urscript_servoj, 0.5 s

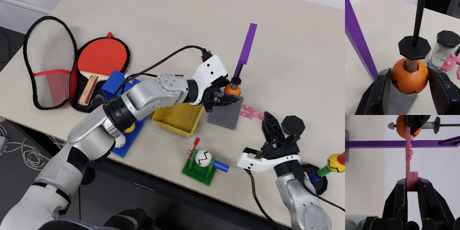R joints -39 -56 41 23 -27 -22 -8, 415 -122 158, 80 61 0, 1 0 100, 12. L joints -72 24 -39 39 -50 38 -18, 447 -29 161, 62 -68 -38, -73 -68 2, 40. Camera 74 -59 687, 43 21 -88, 44 -90 0
servoj([-0.6851, -0.9687, 0.7104, 0.4010, -0.4775, -0.3826, -0.1359]) # right
rq_move(219) # right
servoj([-1.2510, 0.4105, -0.6738, 0.6727, -0.8741, 0.6558, -0.3103]) # left
rq_move(136) # left

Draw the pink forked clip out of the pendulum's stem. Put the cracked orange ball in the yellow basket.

rq_move(255) # right
servoj([-1.1277, 0.3587, -0.7543, 0.7996, -0.7744, 0.4469, -0.3827]) # left
rq_move(153) # left
